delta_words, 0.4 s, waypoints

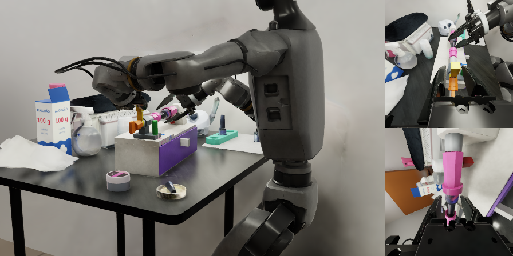R -74 212 1190, -80 57 20, 54 82 -19, 37. L -127 170 1061, 26 45 85, 96 0 -29, 29. Camera 340, 0 21 98, 100 -1 0

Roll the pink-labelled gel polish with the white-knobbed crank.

R right 9 up 5 away 4 tipaway 0 open 1 L right 0 open 1
